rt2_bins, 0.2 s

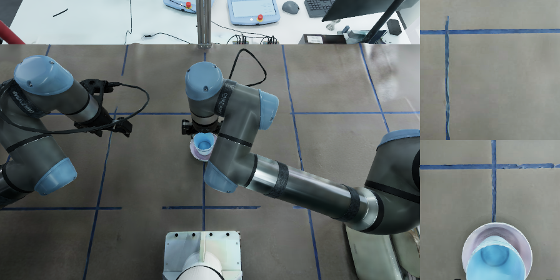R 433 -11 151, 0 0 -100, -1 -100 0, 88. L 434 291 173, 1 0 -100, -2 -100 0, 88. Camera 184 -22 786, 35 -1 -94, -1 -100 0

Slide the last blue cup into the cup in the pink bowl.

0 129 71 132 128 128 128 0 128 128 128 128 128 128 0
